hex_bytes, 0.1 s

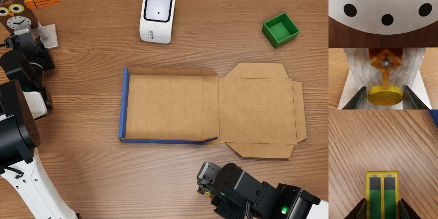R 90 840 87, -41 89 23, 48 0 87, 30. L -393 858 495, -20 32 93, 98 0 21, 32. Camera 905, -4 95 32, 100 4 0

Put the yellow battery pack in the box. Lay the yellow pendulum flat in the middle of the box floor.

8169037B47AE7C2893C0880D80E7C3800800800B83
